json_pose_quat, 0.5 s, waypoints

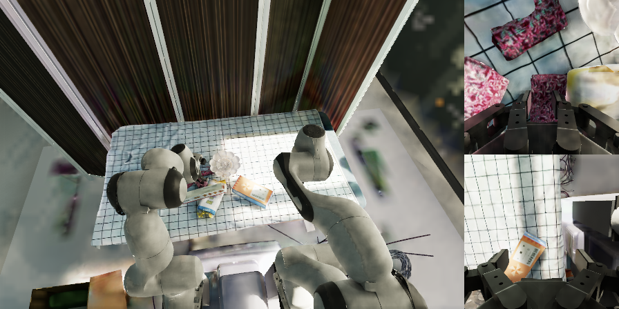R 332 -259 299, -1 1 -100, -100 4 1, 85. L 476 159 26, -8 -19 -98, -38 -90 21, 28. Camera -127 25 1241, 54 -4 -84, -8 -100 -1
{"right": {"position": [0.332, -0.259, 0.299], "rotation": [0.000, -0.693, 0.721, 0.009], "gripper": 0.085}, "left": {"position": [0.476, 0.159, 0.026], "rotation": [0.104, 0.974, -0.198, -0.021], "gripper": 0.028}}

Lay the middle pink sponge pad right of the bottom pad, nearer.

{"left": {"position": [0.477, 0.156, 0.026], "rotation": [0.121, 0.973, -0.194, -0.023], "gripper": 0.023}}
